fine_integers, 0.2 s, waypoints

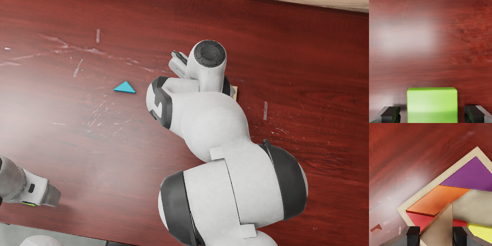R 591 -4 64, 10 8 -99, -54 -84 -12, 32. L 235 386 18, -1 0 -100, -6 -100 0, 64. Camera 91 -64 1226, 33 6 -94, 19 -98 0
59094,-411,6368,-29091,8572,-1067,3232,23504,38645,1843,31364,-871,-96,6359

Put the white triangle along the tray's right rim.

55210,-5789,6614,-30416,4536,-1147,2658,23492,38679,1853,31370,-838,-77,6517
